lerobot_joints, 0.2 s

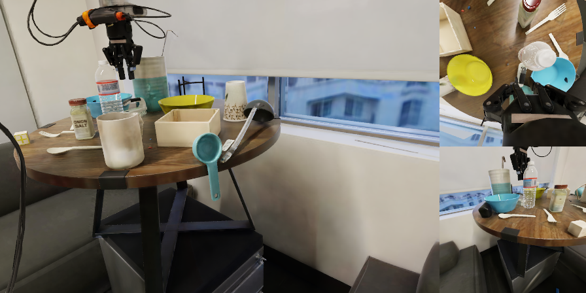R joints -18 18 37 -89 -12 101 7, 616 144 144, -2 -2 -100, -24 97 -2, 34. Camera 62 -610 226, 76 55 -36, 57 -82 -5
{"j1.pos": -18.0, "j2.pos": 17.5, "j3.pos": 37.3, "j4.pos": -88.7, "j5.pos": -12.1, "j6.pos": 100.9, "j7.pos": 7.4, "grip.pos": 39}

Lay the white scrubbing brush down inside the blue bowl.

{"j1.pos": -15.1, "j2.pos": 23.6, "j3.pos": 36.9, "j4.pos": -82.3, "j5.pos": -13.9, "j6.pos": 96.3, "j7.pos": 9.9, "grip.pos": 39}
